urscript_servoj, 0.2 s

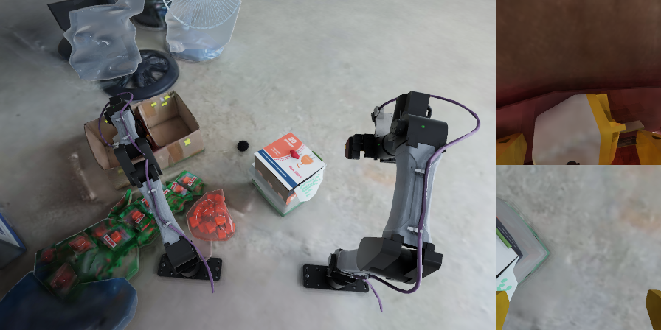R joints -13 78 97 -82 -6 -10, 280 -277 305, 47 0 -88, -2 -100 -1, 93. L joints 33 154 146 -67 8 -91, 488 522 27, 28 2 -96, 80 55 24, 72. Camera -180 36 894, 56 4 -83, 7 -100 0
servoj([-0.2242, 1.3603, 1.7012, -1.4378, -0.1031, -0.1765]) # right
rq_move(0) # right
servoj([0.5840, 2.6914, 2.5411, -1.1694, 0.1364, -1.5955]) # left
rq_move(58) # left

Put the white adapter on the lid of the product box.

servoj([0.5821, 2.6734, 2.5223, -1.1581, 0.1333, -1.5967]) # left
rq_move(86) # left
